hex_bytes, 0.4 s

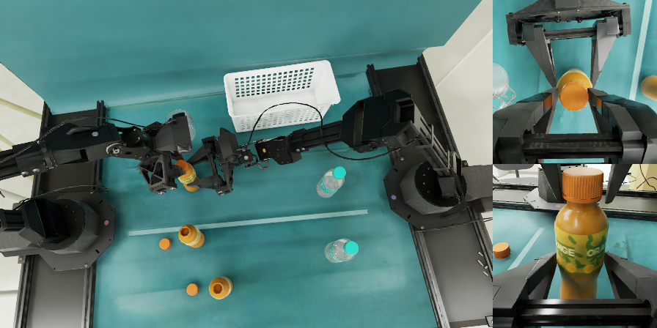R -162 758 245, -95 10 -29, -29 0 96, 43. L -166 685 245, 41 91 8, 22 -1 -97, 27. Camera 844, -1 94 34, 100 2 0

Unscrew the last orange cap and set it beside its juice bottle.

800800800800800800FFF8068078009808004B8FFF
